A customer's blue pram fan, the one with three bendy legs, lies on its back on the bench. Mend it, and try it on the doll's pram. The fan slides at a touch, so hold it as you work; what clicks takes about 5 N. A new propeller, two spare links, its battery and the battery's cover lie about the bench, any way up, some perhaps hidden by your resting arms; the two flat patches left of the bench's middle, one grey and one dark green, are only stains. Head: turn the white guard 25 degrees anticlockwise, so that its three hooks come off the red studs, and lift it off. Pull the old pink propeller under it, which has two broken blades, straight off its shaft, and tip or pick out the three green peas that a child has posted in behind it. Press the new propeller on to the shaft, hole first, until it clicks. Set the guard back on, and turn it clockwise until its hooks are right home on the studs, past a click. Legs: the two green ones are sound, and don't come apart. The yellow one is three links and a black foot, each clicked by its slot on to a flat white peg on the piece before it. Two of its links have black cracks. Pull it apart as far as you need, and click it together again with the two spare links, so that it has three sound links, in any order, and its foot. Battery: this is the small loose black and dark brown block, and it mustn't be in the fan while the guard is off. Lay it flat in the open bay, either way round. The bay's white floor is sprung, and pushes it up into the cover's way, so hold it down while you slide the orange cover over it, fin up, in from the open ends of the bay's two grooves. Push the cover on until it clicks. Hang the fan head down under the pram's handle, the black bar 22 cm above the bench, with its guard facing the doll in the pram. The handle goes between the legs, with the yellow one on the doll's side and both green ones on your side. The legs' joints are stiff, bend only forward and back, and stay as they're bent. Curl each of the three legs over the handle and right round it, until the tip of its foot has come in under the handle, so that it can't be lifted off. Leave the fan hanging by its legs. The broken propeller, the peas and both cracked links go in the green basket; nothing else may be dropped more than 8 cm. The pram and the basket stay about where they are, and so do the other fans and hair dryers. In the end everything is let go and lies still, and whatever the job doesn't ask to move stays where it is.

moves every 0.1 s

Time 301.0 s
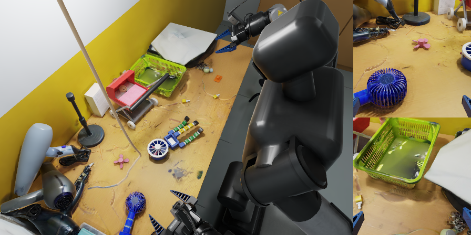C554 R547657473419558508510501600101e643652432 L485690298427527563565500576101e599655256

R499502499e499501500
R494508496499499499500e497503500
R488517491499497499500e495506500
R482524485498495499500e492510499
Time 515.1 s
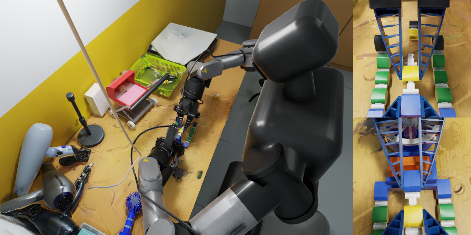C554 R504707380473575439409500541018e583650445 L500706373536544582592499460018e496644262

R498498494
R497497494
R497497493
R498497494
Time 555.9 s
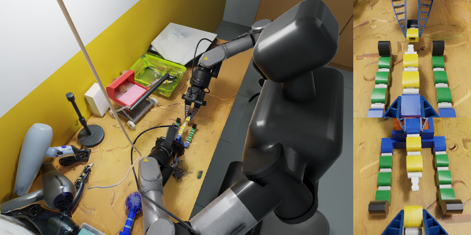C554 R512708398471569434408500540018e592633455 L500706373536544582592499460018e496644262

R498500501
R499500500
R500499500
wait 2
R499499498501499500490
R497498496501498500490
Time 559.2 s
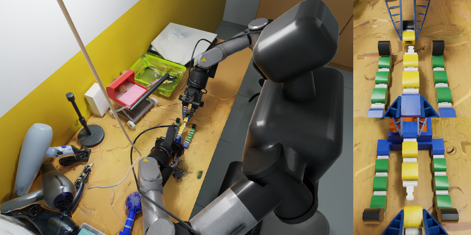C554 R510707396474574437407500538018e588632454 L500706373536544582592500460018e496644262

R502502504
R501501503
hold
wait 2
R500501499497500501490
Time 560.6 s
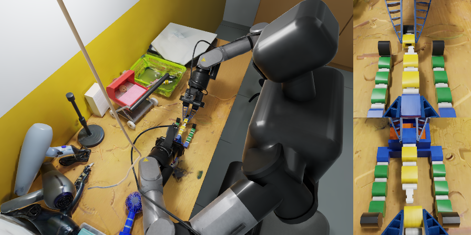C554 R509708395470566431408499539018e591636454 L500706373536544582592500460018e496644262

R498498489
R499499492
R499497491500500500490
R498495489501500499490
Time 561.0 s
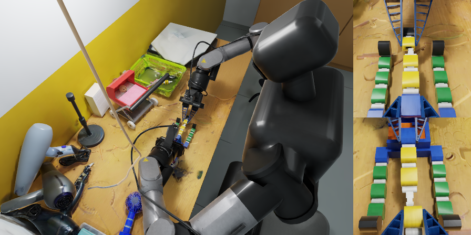C554 R509709395470568433408499540018e590636454 L500706373536544582592500460018e496644262

R497493487
R497493486500498501490
R497492485500499501490
R496491484500499500490
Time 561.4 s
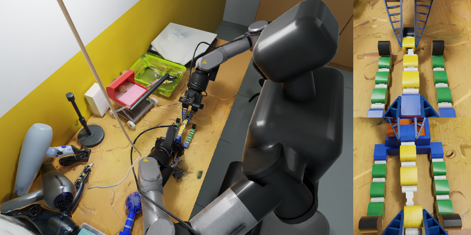C554 R509709394471571436409500541018e589634454 L500706373536545582592500460018e496643262

R500500500500500500490
R500500500500500500490
hold
R499499498
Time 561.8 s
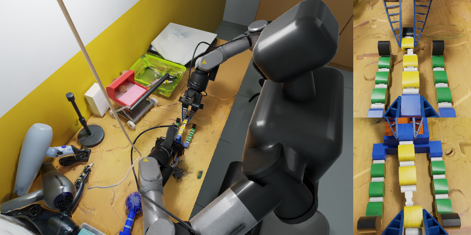C554 R509709395471571436409500541018e588634454 L500706373536544582592500460018e496644262

R500499497
R500499497
R500499499
R501499501
R502499502
R502500504
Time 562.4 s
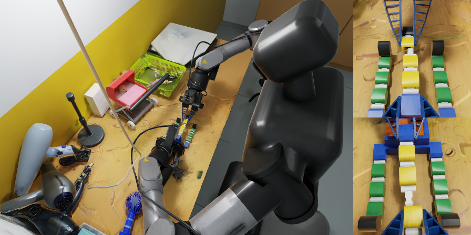C554 R509709395471571436409500541018e589634454 L500706373536544582592499460018e496644262

R502501504
R502502505
R502502505
R501501504
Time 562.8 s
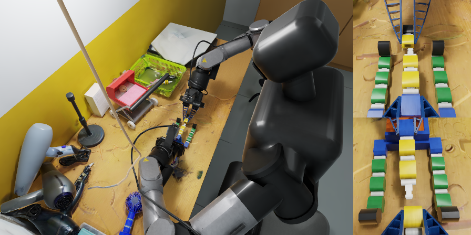C554 R510709397471571436409500541018e590634454 L500706373536544582592499460018e496644262

R501500502
hold
hold
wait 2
R501500497496500502490
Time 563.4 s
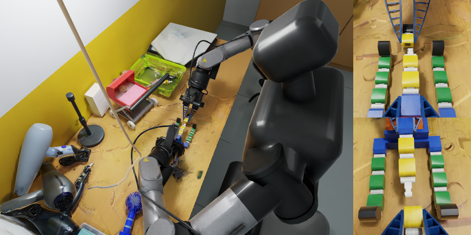C554 R510709397471570435409500541018e590634454 L500706373536544582592499460018e496644262

R501500495492499504490
R501503496490500504490
R501503495490500503490
R501503498494500501490
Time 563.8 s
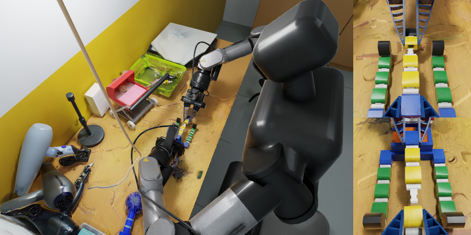C554 R511709395468560426408499539018e593639453 L500706373536544582592499460018e496644262

hold
R498499497
R497499494
R497498491501500500490
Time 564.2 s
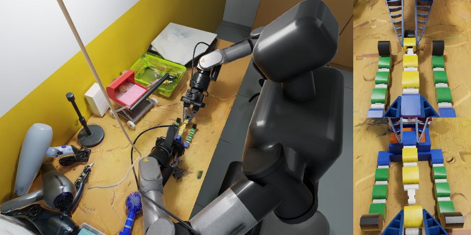C554 R510709394467559426409500540018e593640453 L500706373536544582592499460018e496644262

R498497489
R498496491502499499490
R498496493504499499490
R498495493504499500490
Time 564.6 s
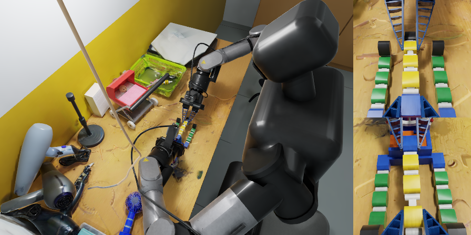C554 R509708392468563429409500541018e591638453 L500706373536544582592500460018e496644262

R498495492502499499490
R498495492502499499490
R498496492502499500490
R499496493502499500490
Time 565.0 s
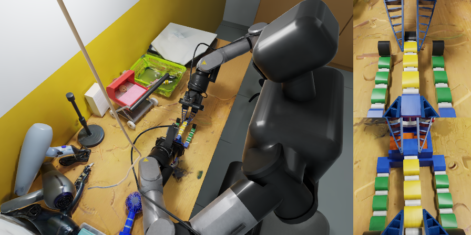C554 R508708391469566432409500541018e589636453 L500706373536544582592500460018e496644262

R499496493
R498495492501499500490
R497495490
R497494489500499500490
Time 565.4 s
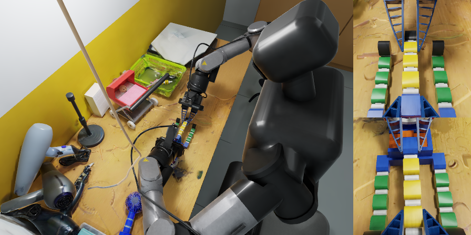C554 R508708391470569434409500541018e588634454 L500706373536544582592500460018e496643262

R497494487
R496493486500499501490
R496492485
R497492485499498501490 L502500501
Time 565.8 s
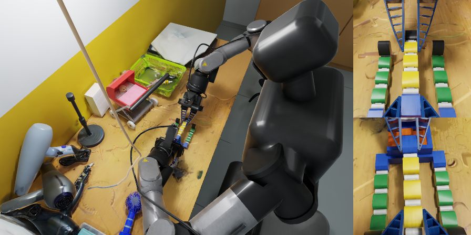C554 R508708390471571436409500542018e587633454 L500706373536545582592500460018e496643262

R497492485 L503500501
R497492485498498502490 L503500502
R498492486498498502490 L503500502
R498492486497499501490 L503500502
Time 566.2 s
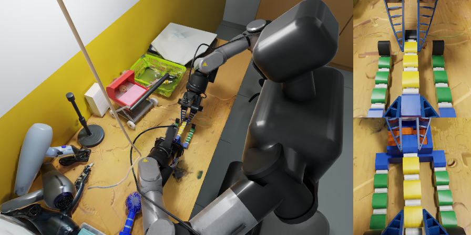C554 R508708390471572437409499541018e586633454 L500706373535545582592500460018e496643262

R500500500500500500490 L503500502
L503500502
L503500502
R499499498 L503500501
R499499498 L503500501
R500499498 L503500501
R500499498 L503500501
R499499498 L503500501
R499499498 L503500501
R499499498 L503500501
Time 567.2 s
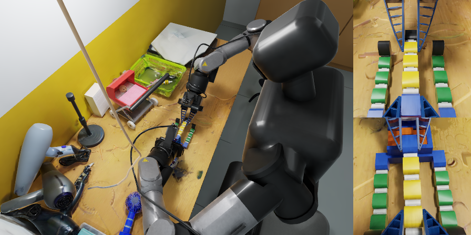C554 R508708391471572437409499541018e586633454 L500706373535545582592500460018e496643262

R500499498500500500516 L503500501
R500499498500500500516 L503500501
R500499498500500500512 L502500501
R500500498
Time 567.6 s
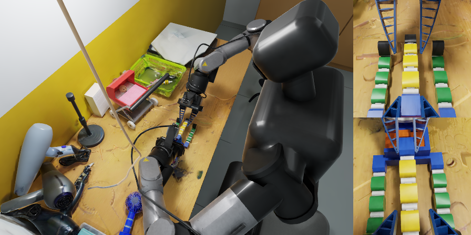C554 R507708391471572437409500542032e587633454 L501706373536544582592499460018e496644262

R500500498
R500499498
R500499498
R502500501498499501500
R503501503
R503503507498501500500
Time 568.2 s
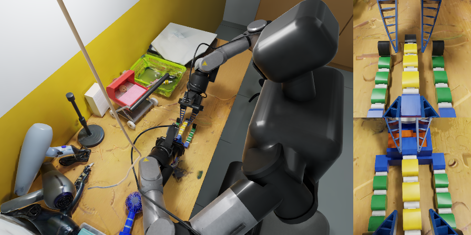C554 R508708391471570435409499541032e588633454 L501706373536544582592499460018e496644262

R502501507
R502502507499500500500
R501502506498500501500
R501502504
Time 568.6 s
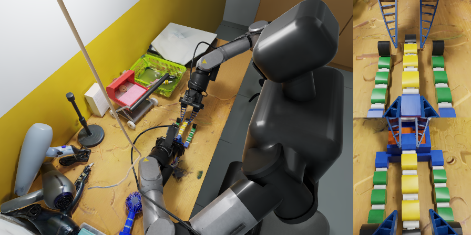C554 R509708393470568433409499540032e589634454 L501706373536544582592499460018e496644262

R502502504
R502501505499500500500
R502501506
R501502506499500500500
